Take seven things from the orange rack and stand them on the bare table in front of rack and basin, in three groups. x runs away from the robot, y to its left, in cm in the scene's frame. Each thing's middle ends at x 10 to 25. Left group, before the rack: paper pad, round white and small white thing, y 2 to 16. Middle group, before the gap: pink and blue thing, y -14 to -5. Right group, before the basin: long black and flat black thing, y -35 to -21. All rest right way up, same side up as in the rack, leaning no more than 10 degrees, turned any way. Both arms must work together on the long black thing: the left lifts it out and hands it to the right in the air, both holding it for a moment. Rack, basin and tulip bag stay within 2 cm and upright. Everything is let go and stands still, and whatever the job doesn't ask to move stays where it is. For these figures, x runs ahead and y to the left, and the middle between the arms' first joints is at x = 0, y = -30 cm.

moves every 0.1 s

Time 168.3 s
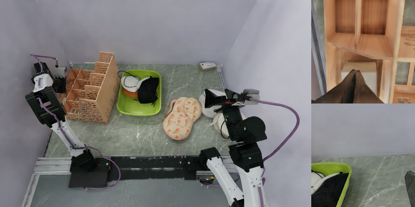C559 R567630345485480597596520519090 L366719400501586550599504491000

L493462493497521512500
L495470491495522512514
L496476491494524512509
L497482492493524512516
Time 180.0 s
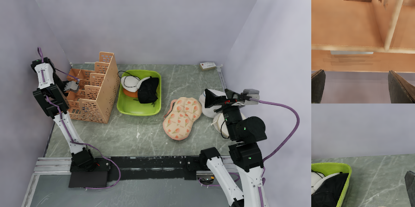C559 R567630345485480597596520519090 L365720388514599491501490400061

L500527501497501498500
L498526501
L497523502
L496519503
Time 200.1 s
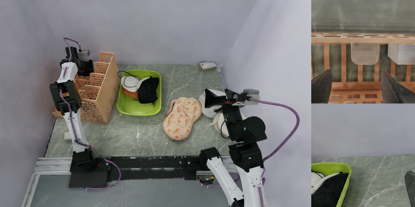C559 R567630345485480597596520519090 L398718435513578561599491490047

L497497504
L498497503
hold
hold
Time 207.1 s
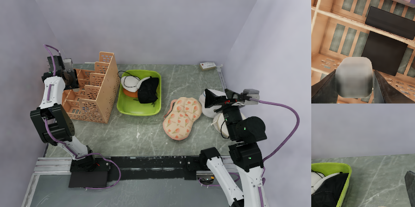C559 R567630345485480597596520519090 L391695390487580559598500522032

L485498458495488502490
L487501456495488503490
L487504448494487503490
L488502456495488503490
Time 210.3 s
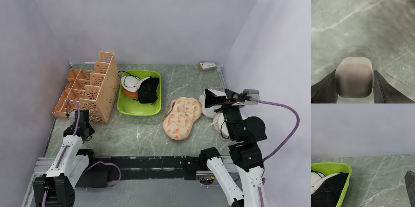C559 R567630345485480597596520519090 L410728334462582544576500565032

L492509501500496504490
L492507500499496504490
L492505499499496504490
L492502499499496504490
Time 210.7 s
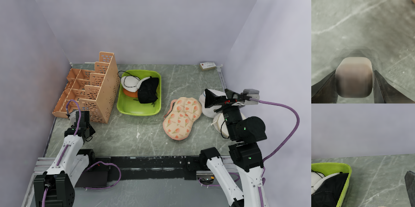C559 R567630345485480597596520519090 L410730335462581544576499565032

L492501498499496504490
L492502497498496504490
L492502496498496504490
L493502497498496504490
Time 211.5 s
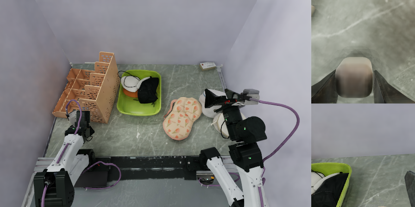C559 R567630345485480597596520519090 L407731334457580542573504568032

hold
hold
L501500500500501499528
L501500500500501499528
L501500500500501499526
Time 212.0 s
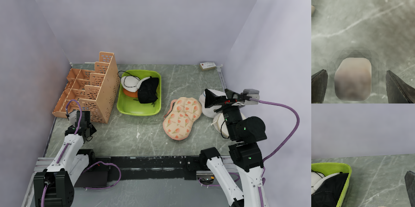C559 R567630345485480597596520519090 L408731334457580542573504568057

hold
hold
L502501500
hold
L502491500
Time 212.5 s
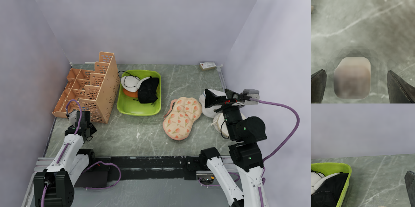C559 R567630345485480597596520519090 L408731334458580542573503568058

L502482501
L496466500498498500500
L491451501498496500500
L471446500494493501500
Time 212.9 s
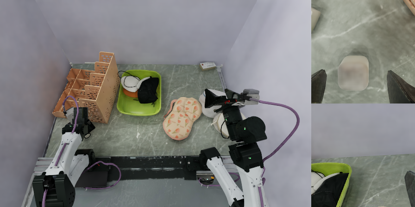C559 R567630345485480597596520519090 L406721336457580542571502570058

L454450495489491501500
L447458503486499502495
L451461517486510502495
L467467532491520502492
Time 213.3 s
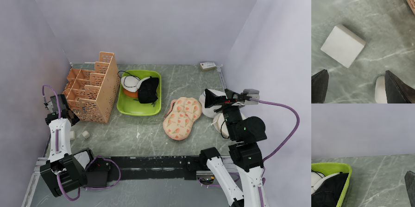C559 R567630345485480597596520519090 L391710337452583530563509577054

L478470540496524503495
L484474543499524503500
L488477536501518503500
L488479541503516503500
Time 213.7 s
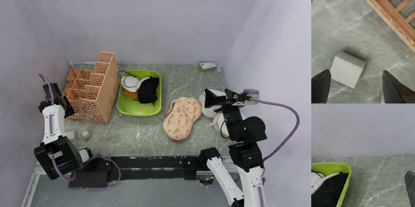C559 R567630345485480597596520519090 L385704349459585534579515560050

L491480544505515503500
L491480551506516503500
L493481545506514503500
L497483547507513501493
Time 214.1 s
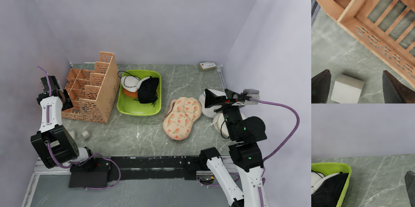C559 R567630345485480597596520519090 L382702359462584539585515550049

L500485550508512500493
L502486557509512499495
L502487549509510499500
L504488549510509498500
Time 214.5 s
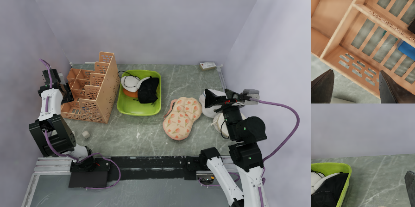C559 R567630345485480597596520519090 L382702371468583545590512543043

L506487550510508497500
L508488557511508495500
L508488550510507496500
L510488549511507494492
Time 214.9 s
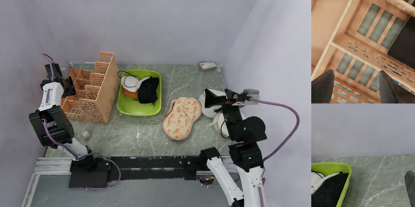C559 R567630345485480597596520519090 L383703383474582551593506537042

L511486550513507493492
L513484558515507491494
L512485550513506492500
L514482550514508491500
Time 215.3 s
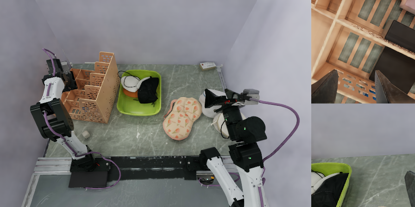C559 R567630345485480597596520519090 L385703395483580558595498531035

L515478551515510490500
L515475555517511489500
L517474558517514489500
L519474557517515488500
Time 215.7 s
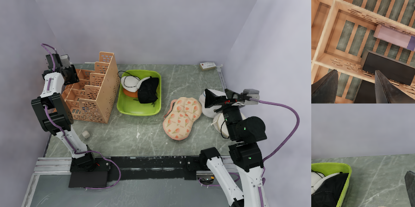C559 R567630345485480597596520519090 L387701408495574567597487522035

L518474551516515490500
L520481549514516489500
L523488549512517489500
L523493548510518489500
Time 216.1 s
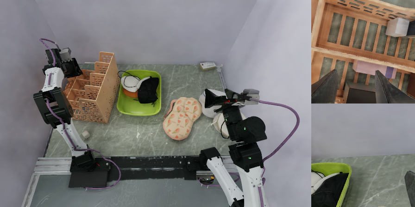C559 R567630345485480597596520519090 L390700422511567574597475508035

L526505542506516489500
L529513534502515490500
L530517528500514490500
L530520522498512491500
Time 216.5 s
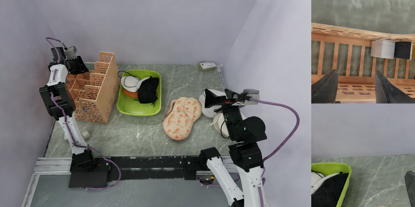C559 R567630345485480597596520519090 L395707433524565572594467498035

L527520515497510492500
L524516510497508493500
L518507507498506495500
L516502506499505496500
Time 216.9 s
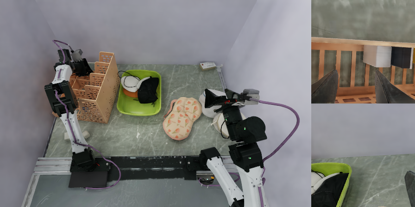C559 R567630345485480597596520519090 L400715435531567567593462495035

L515501505500504496500
L515501505500504497500
L515503505500504496500
L514504505500503496500
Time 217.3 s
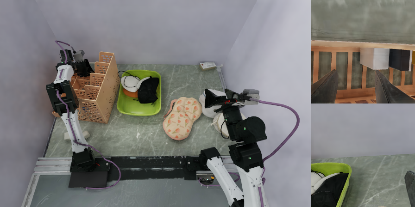C559 R567630345485480597596520519090 L402718436533568566592462494035

L513503505500503496500
L512501506501503497500
L512502506501503497500
L511500506501503497500
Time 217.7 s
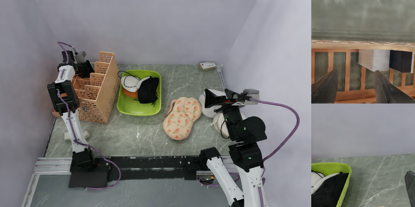C559 R567630345485480597596520519090 L403720436533569564592461494035

L510497506502502497500
L508495506503502497500
L508493506503502497500
L508493506503502497500
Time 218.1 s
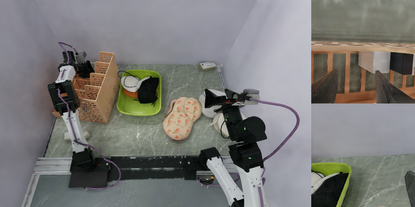C559 R567630345485480597596520519090 L404721436534569564592461493035

L508493505502502497500
L507494505502502497500
L505495504
L503495504
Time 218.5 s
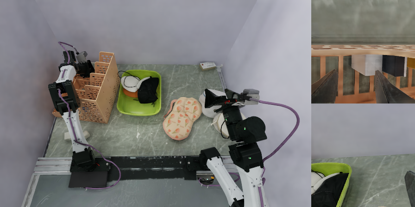C559 R567630345485480597596520519090 L406720436537567564591459491035

L500497503
L499497502
hold
hold
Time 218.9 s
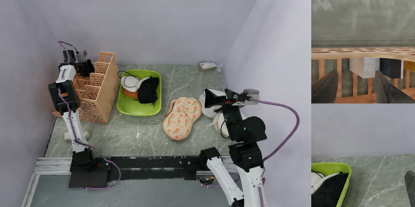C559 R567630345485480597596520519090 L406719437537566565590458491035

hold
L505507499
L510513499498501500500
L515518499
L519525496496502500500
L514526495495501500500
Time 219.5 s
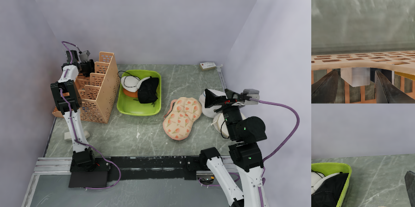C559 R567630345485480597596520519090 L410721439539566565590458488035

L507525494495500500500
L501522495496499501500
L499519495496499501500
L499516494497499501500
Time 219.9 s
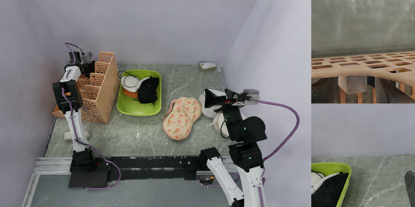C559 R567630345485480597596520519090 L412724439540566564590458488035

L498515494497499501500
L498513494497499501500
L498512494497499501500
L495512494497499503500
L492512494497499505500
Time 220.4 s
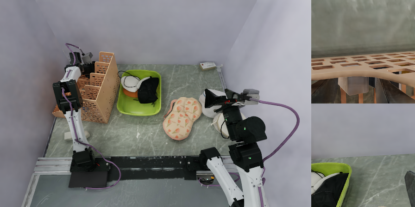C559 R567630345485480597596520519090 L412725439540566563590458488035

L489511495497499508500
L486510496498499509500
L485510496498499513500
L485510496498499517500
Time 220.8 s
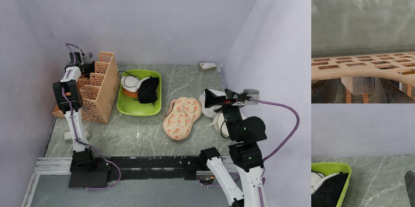C559 R567630345485480597596520519090 L410726439536568564592462488035

L483510496498500521500
L483508495498500522500
L485507495498500520500
L485507494498500518500
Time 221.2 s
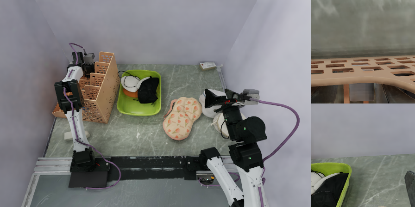C559 R567630345485480597596520519090 L408728440526573564596476488035

L485506493498500517500
L485506493498500516500
L488504493499500513500
L490500495499500510500
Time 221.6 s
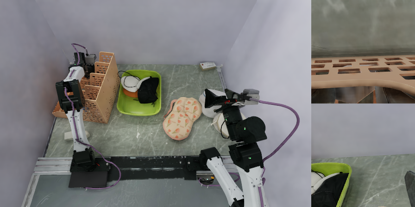C559 R567630345485480597596520519090 L406730439519576563598486487035

L491499494499499508500
L491496495500499506500
L492496495500499505500
L493495495500500505500
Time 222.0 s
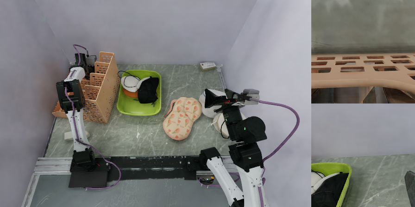C559 R567630345485480597596520519090 L405732438516577561599489488035

L494492498501500504500
L495488500502500503500
L497488501
L499490500
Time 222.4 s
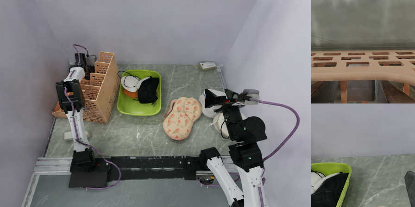C559 R567630345485480597596520519090 L404730438514577562599492488035

L500494500
hold
L501504499
L501504499
L501504499
L501504499
L501504499
L501504499
L501504499
L501504499
L501504499
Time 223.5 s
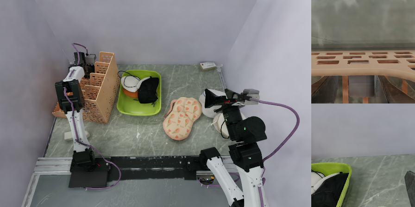C559 R567630345485480597596520519090 L404729438513576563599493488035

L501504499499500499465
L501504499499500499465
L501503499499500499478
L501503500499500500479
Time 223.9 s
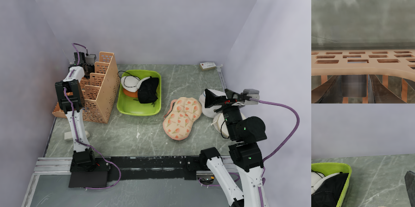C559 R567630345485480597596520519090 L404729438513577563599493488022

L501503500499500500479
L500495498
L498487496
L495469493
L494451491
L491436490
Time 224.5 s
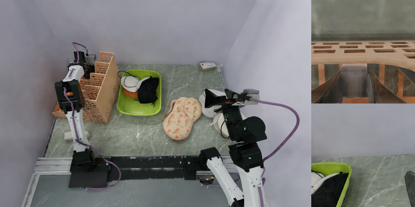C559 R567630345485480597596520519090 L405728436514579559599491488022

L487422492504500500490
L488433494506500501490
L492449496505501501490
L497469496504501501490
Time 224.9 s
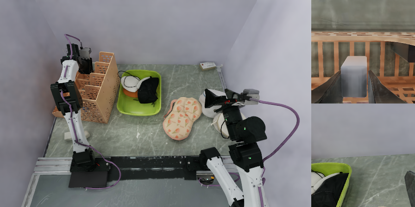C559 R567630345485480597596520519090 L401713434513579560599491489022

L499480499503502501490
L499481500504501501490
L499481502504501501490
L499481502504501501490
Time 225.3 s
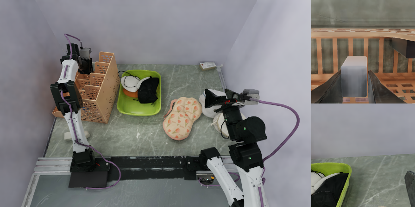C559 R567630345485480597596520519090 L402713433514579559599491489022

L499482503504501501490
L498484503504501501490
L498488503503500500490
L498495502
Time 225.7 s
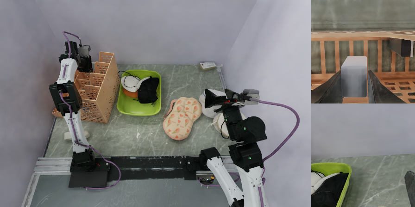C559 R567630345485480597596520519090 L402708434514577562599492487022

L498501501
L499505500
L500506499
L500506499
L500506499
L500506499
L500506499
L500505499
L500505499
L499497497500498500490
L497489495501496500490
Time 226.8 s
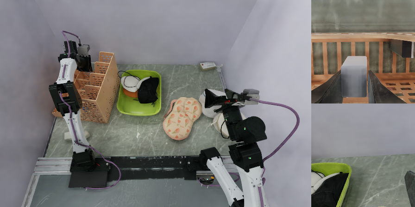C559 R567630345485480597596520519090 L401707434514577563599492488022

L495482494504491500490
L493472493507486501490
L489464487510480502490
L484459484512475503490
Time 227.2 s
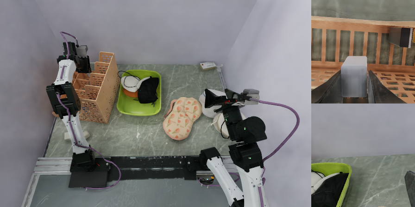C559 R567630345485480597596520519090 L401704429508576564600491498022

L482465476508474504490
L480473471505475504490
L478482467502476504490
L482491475500482503490
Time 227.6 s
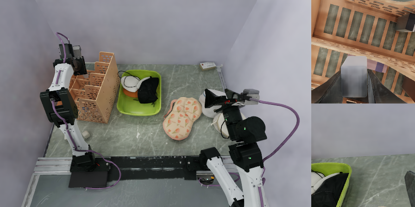C559 R567630345485480597596520519090 L398696418494574567598493516022

L481494472498483503490
L482495468497483503490
L483499456495482502490
L485497462496485502490
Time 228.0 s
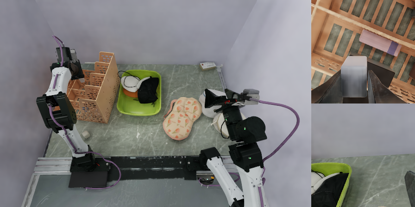C559 R567630345485480597596520519090 L395695409485576563596494529022

L485496461496484502490
L485499459495483502490
L486504451493481501490
L487504460494483501490
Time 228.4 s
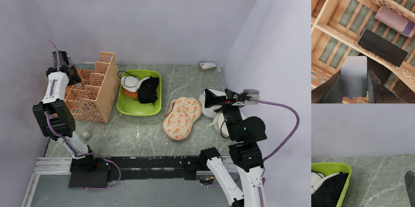C559 R567630345485480597596520519090 L392694398478578558591495541022

L487502460496482501490
L487503458496480501490
L487506452496479500490
L485505449497477501490
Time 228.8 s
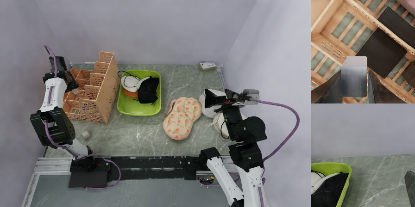C559 R567630345485480597596520519090 L390694388472580554585495552022

L485505449498476502490
L486506452497477502490
L487508451497477503490
L486510450497477504490
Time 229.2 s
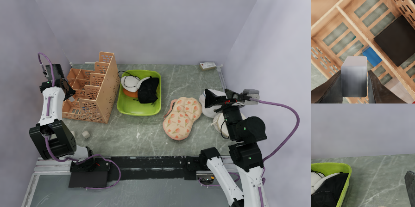C559 R567630345485480597596520519090 L388694372462579547573494568022

L487513446496477504490
L488510459496482504490
L491511461496482504490
L495516459496482504490
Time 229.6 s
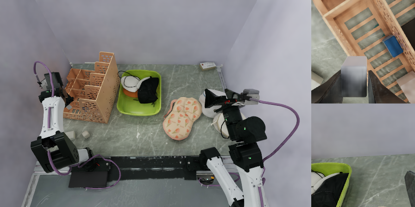C559 R567630345485480597596520519090 L387695361454579541562495579022

L498521450495481504490
L497516458495484504490
L500516462496484503490
L503521463497484502490
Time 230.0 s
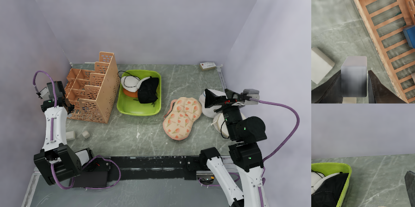C559 R567630345485480597596520519090 L389699350449579535551495586022

L509530456496484501490
L507524463496486502490
L508524468497487502490
L508529470497487502490
